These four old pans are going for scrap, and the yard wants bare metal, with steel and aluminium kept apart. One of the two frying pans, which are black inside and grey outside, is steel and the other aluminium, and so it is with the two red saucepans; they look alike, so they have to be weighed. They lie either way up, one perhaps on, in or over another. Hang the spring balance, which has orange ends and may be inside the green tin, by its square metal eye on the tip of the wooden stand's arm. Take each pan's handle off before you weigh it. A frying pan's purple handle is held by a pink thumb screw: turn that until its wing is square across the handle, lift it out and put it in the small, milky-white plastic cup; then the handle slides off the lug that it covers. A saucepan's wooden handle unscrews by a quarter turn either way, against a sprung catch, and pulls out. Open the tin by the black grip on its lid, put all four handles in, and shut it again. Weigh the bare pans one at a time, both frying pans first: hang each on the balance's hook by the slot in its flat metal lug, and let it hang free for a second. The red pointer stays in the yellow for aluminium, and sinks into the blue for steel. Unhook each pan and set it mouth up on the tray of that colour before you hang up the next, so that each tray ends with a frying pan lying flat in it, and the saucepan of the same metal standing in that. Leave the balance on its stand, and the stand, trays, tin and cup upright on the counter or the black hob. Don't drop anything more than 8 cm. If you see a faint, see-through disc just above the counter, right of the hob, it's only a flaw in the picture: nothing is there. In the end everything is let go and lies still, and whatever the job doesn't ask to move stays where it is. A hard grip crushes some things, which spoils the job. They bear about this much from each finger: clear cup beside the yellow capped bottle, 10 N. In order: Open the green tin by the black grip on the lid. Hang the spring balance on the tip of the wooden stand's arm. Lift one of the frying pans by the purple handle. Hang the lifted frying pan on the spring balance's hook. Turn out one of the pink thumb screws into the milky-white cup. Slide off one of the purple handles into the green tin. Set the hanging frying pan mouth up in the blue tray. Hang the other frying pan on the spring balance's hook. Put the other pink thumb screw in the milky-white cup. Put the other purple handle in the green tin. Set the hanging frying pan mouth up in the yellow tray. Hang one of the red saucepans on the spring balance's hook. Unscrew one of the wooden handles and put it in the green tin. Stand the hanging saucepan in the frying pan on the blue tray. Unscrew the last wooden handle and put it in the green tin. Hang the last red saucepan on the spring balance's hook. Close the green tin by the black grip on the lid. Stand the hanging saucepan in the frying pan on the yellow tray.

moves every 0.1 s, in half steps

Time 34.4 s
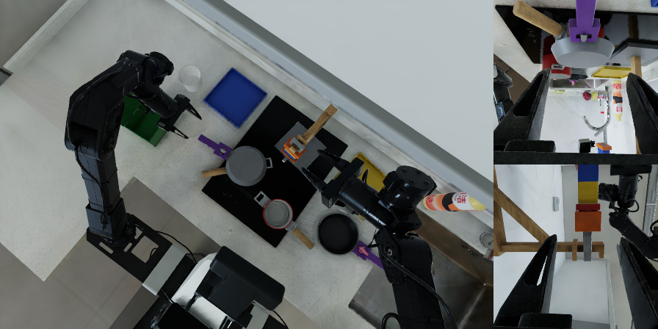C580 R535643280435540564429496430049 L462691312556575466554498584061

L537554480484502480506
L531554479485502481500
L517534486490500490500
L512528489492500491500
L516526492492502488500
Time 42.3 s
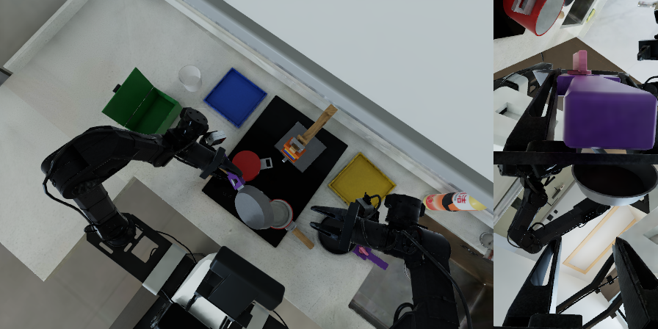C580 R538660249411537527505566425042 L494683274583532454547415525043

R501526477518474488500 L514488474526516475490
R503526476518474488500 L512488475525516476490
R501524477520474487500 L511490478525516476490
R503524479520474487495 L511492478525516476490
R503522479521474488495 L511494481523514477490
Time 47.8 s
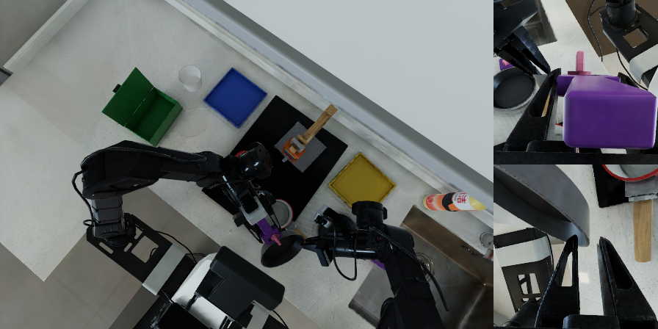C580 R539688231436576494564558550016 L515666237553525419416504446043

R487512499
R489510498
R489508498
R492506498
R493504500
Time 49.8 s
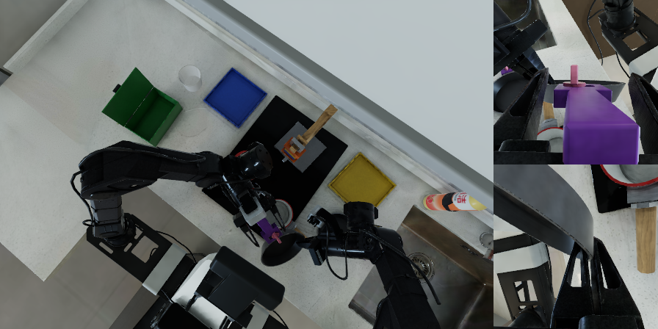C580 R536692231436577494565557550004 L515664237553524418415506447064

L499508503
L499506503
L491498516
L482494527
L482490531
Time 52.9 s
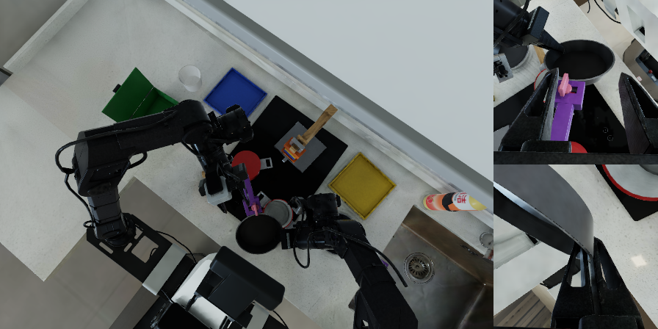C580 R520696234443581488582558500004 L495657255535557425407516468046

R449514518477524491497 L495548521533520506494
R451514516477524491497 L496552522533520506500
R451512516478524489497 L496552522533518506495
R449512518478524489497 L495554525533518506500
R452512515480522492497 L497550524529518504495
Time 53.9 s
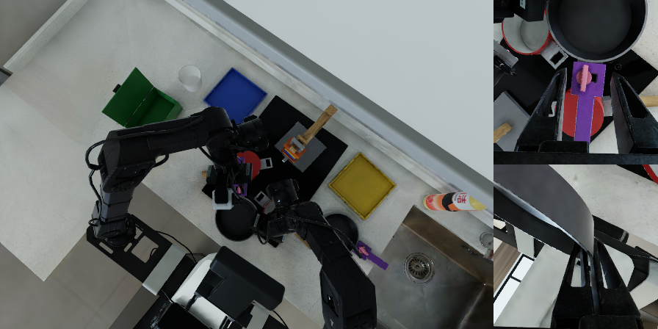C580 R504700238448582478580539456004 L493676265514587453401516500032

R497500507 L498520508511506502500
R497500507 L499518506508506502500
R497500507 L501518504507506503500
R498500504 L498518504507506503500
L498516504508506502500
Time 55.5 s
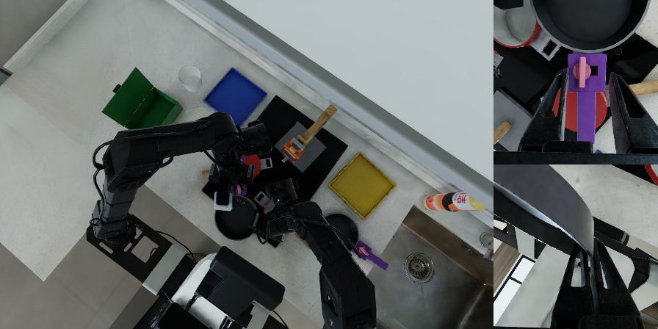C580 R503700238448583479580540456004 L493683267509591459401514509031

L514534503492502503500
L511528505496500501492
L506520506499500498492
L505516504499498498495
L501514502
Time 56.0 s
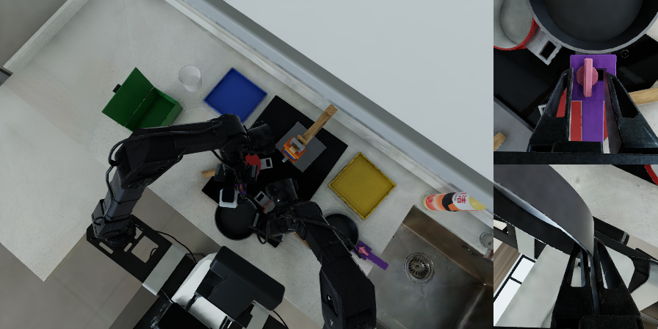C580 R503700238448583479580540456004 L495689268509590457401514510023

L501514502
L501514502
L500510500
L500506500
L501506502
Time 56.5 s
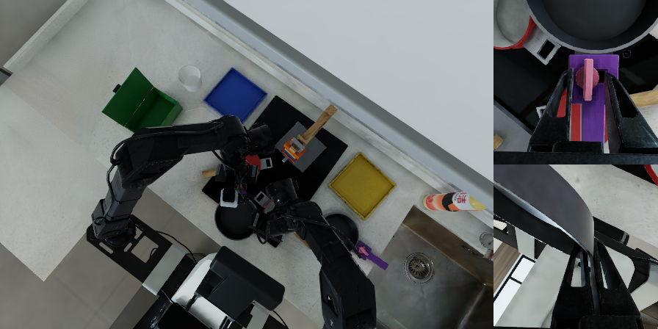C580 R503700238448583479580540456004 L496692268509590457401514509023

L501504502500500500478
L500502500500500500478
L500500500500500500492
hold
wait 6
L500498500497484499496
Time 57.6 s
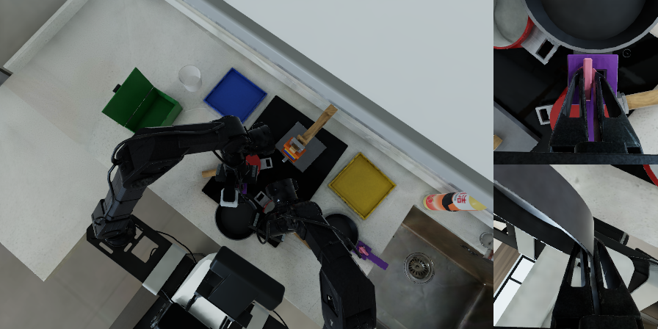C580 R504700238448583479581540456004 L496693268509590457401513507006

L499500498493468497496
L497502499495462496496
L497500499495460496496
L494500499495462496496
L494502499495462496496
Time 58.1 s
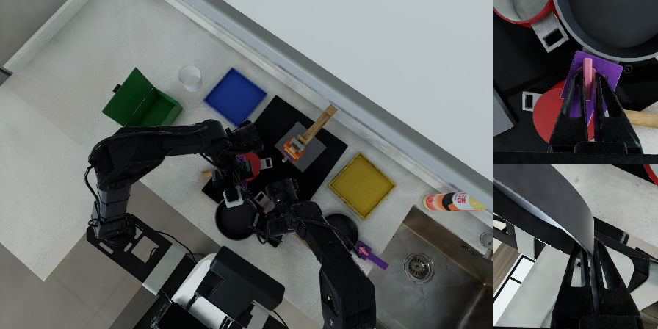C580 R503700238448583479581540456004 L496693268525587458404515476006

L494502499495462496496
L495502496493462497496
L493502497493462497496
L493502497495462496496
L493502497496462498496
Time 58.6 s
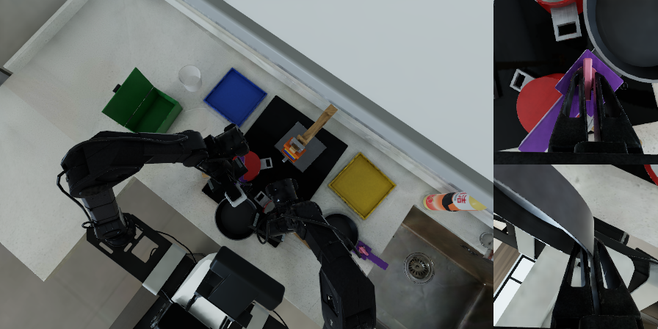C580 R503700238448583479580540456004 L496693268543584467422516440006

L493502497494462499496
L492502496494464499496
L492504496496464498496
L492504496496462498496
L492504496496462498496
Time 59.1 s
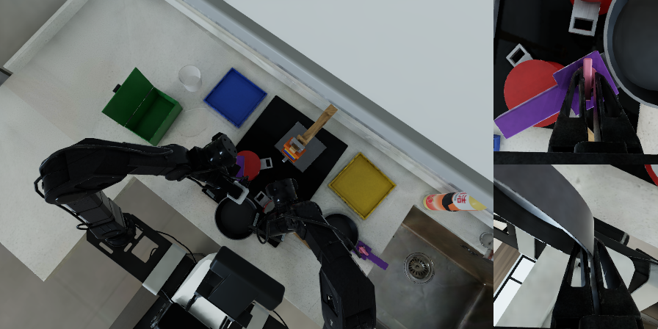C580 R503700238448583480580540456004 L496692269555581480449514415006

L492504496494464499496
L492504496493464497496
L492502496495462496496
L491504494496462498496
L494504494494464499496
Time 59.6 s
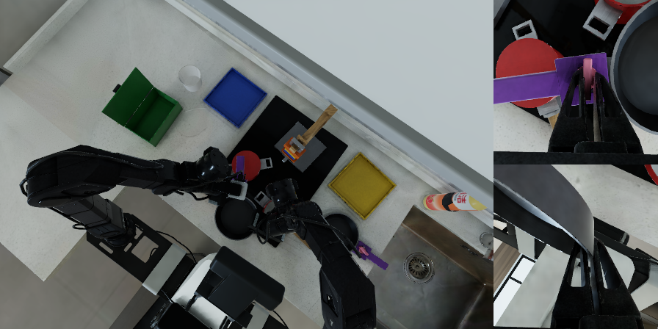C580 R503700238448583479580540456004 L495693269562579497483510402006

L494504494494464499496
L495502496497480499496
L494502494
L495502496
L495504496
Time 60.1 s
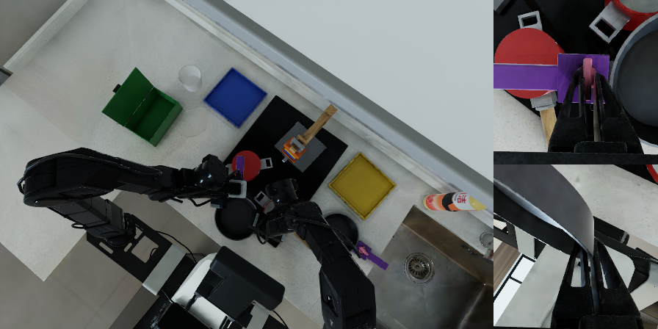C580 R503700238448583479581540456004 L495693269562578504495509400006

L496502498
L496502498
L496502498
L498502497
L498502497
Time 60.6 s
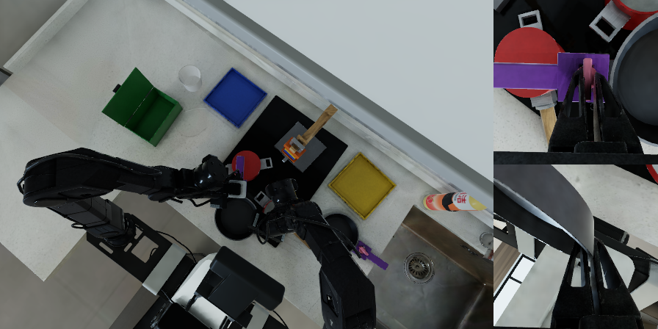C580 R503700238448583479581540456004 L495693269562578504495509401006

hold
L502500499499500513496
L505500497500498524496
L511496498502498528496
L513496498502498528496
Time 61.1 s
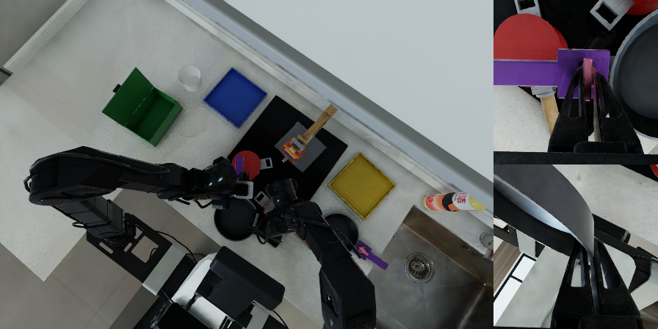C580 R503700238447582479580540456004 L494693269548587506496509400006

L509496499501500516496
L504496499
L502494499
L502490499
L503488498
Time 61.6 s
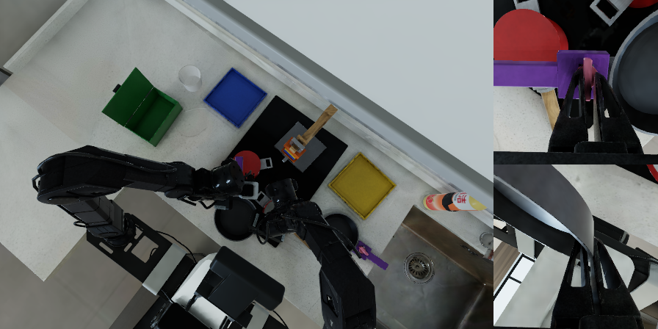C580 R503700238448583479581540456004 L494692268543590506495509401006

L508488497
L505484497
L505478497
L505474497
L505474497
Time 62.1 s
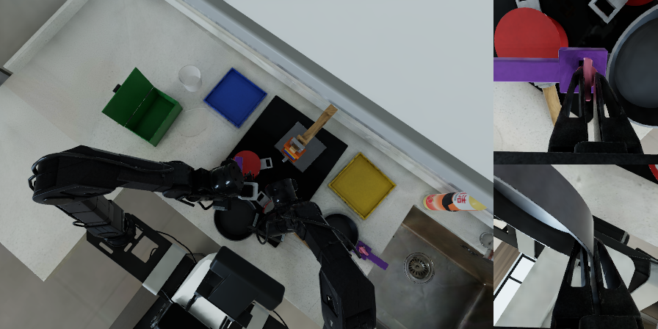C580 R503700238448583479581540457004 L493690268542590506495509401006

L506482498
L507488500
L508492502
L507494503
L506494506
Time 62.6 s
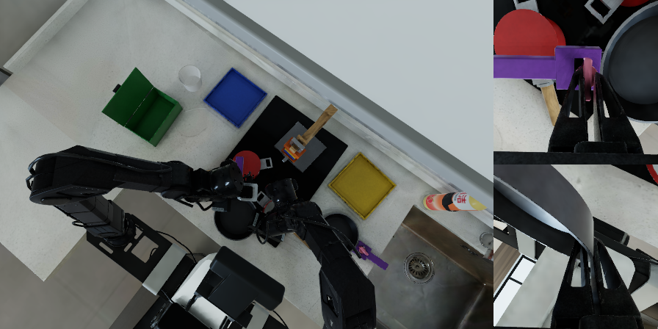C580 R503700239448583480580540456004 L493688267543590505494508401006

L506494506
L506494506
L505496504
L504498502
hold
hold
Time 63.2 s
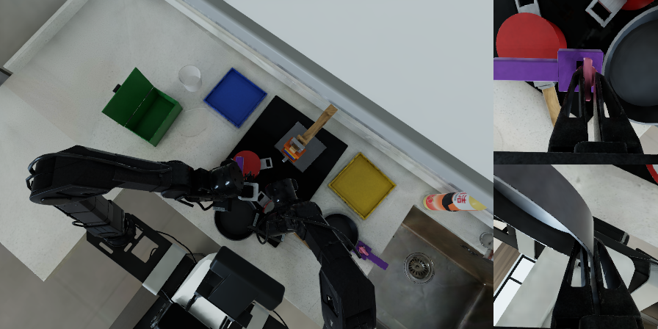C580 R503700238448583479581540456004 L494688267544590505494509401006

hold
L491480511
L484458523502502503496
L479466548505504504496
L479488565506506506496
L470506573507504510496
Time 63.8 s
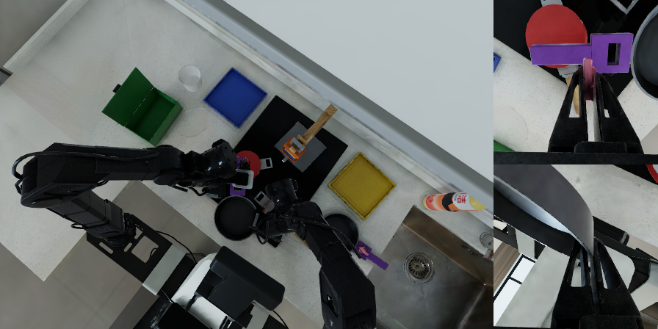C580 R503700238448583479581540456004 L491682275542590506490512401006

L479506551504502507496
L479506551503502505496
L475506560504506507496
L471508575507504507496
L482506551503502505496
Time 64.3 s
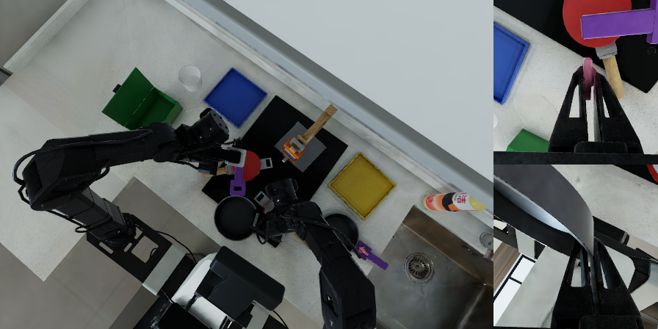C580 R503700238448583479581540456004 L485683292538592510484517403006

L479506551503502505496
L474508558504506507496
L470508573504502507496
L479506551503502505496
L479508551503502505496
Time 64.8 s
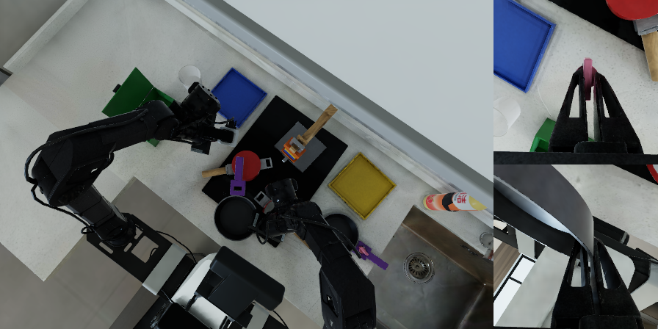C580 R503700238448583479581540456004 L480684304535593512479520404006

L474510558503506505496
L470510573506504506496
L479508551503502505496
L478508549503502505496
L473510557503506505496
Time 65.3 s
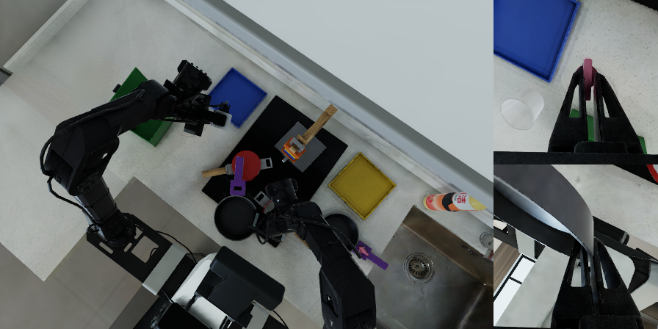C580 R503700238448583479581540456004 L474685319533594514471524407006

L468512570506504506496
L478510549
L478510549502502503496
L472514558503506505496
L466516571506506506496
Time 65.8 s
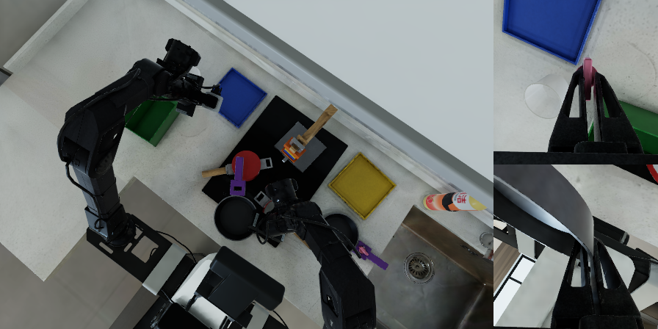C580 R503700238448583479581540456004 L468688334530594517466527410006

L476514547503504505496
L475514546503502505496
L468518553503506505496
L463520566506506506496
L473518545
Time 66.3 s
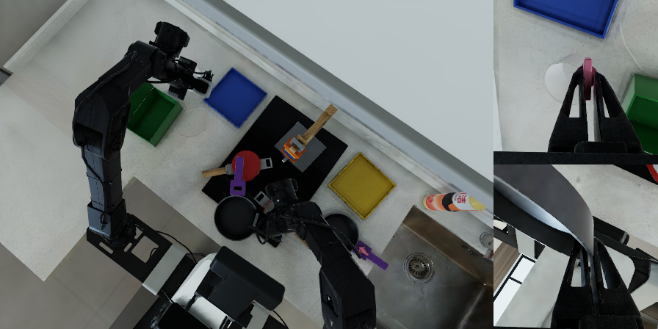C580 R503700238448583479581540456004 L462691346528594520460530414006

L473520542502502503496
L467524551505506504496
L461526563508506504496
L469522543503504505496
L478536535
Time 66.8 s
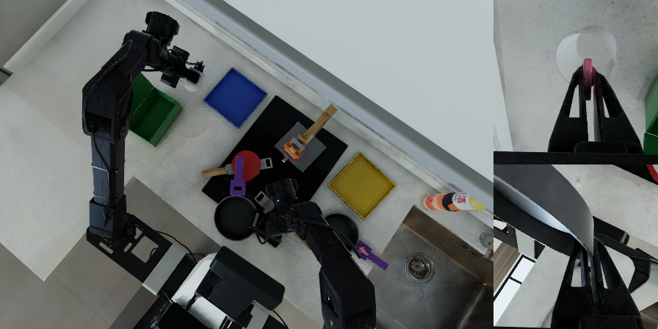C580 R503700238448583479581540456004 L454697359525594523455532417006

L483550536502504503496
L488544532
L492548517
L500544507
L504540502
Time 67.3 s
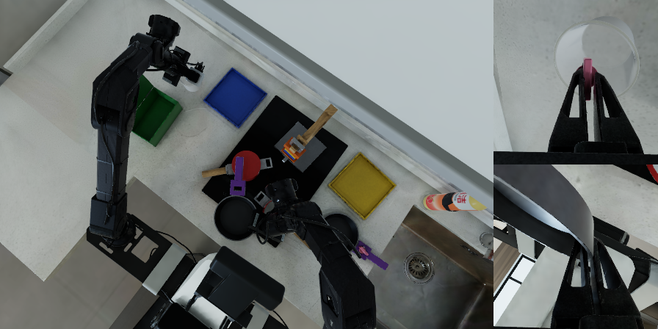C580 R503700238448583479581540456004 L453707365525594525453534418006

L501528497
L503524498
L502524499
L501526497
L501524497
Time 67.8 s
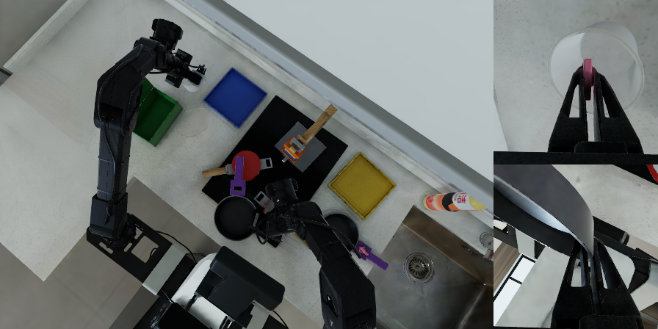C580 R503700238448583479581540456004 L453711365525594525453534419006

L502522496
L502520496
L501522497
L501516497
L499512496
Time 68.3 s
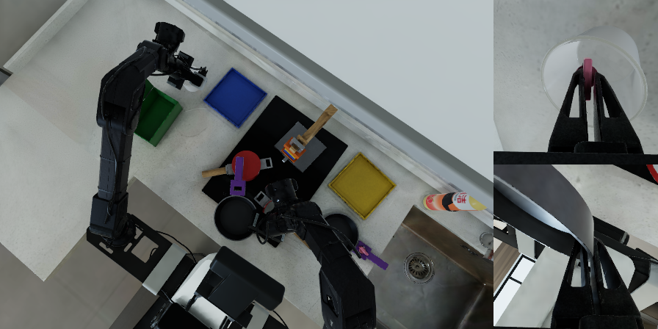C580 R503700238448583479581540456004 L454714366525594524453534419006

L499506496
L499506496
L499504496
L499504496
L501504497
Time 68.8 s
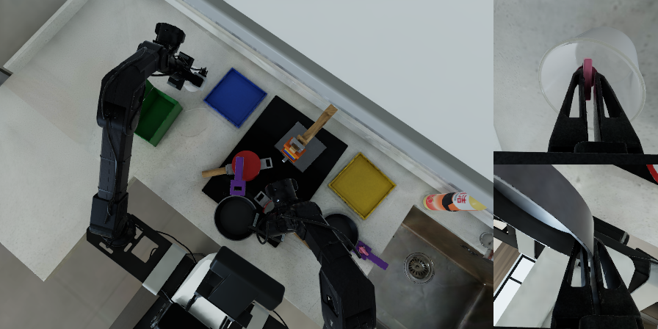C580 R503700238448583479581540456004 L454715365525594524453534418006

hold
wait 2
L499500498500500500514
L499500498500500500512
L500500500500500500508
hold
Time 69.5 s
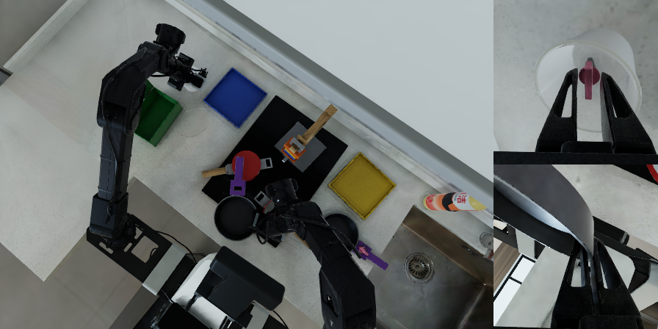C580 R503700238448583479581540456004 L454715365525594524453533418016

hold
hold
L496472498
L493446493
L491426494
L492418498
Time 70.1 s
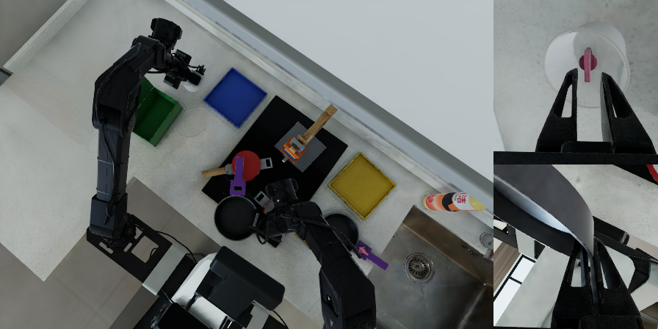C580 R503700238448583479581540456004 L453709363524595522453531418016

L496450501
L497482502
L498498501
hold
hold
L508496480492486496500
